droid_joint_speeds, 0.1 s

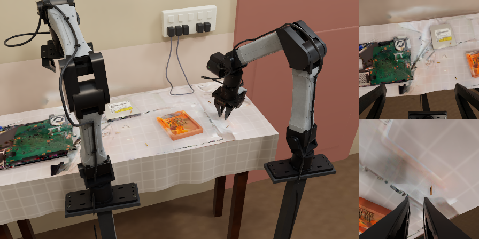R joints 30 98 62 -46 -1 76, 280 -144 45, 11 9 -99, -71 -69 -14, 22. L joints 13 78 98 -84 6 11, 278 354 298, 44 -1 -90, 0 -100 1, 98. Camera -771 248 819, 79 -17 -58, -21 -98 0

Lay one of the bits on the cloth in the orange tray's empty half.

[0.00, 0.00, 0.00, 0.00, 0.00, 0.00, 0.79, 0.00, 0.00, 0.00, 0.00, 0.00, 0.00, 0.00]
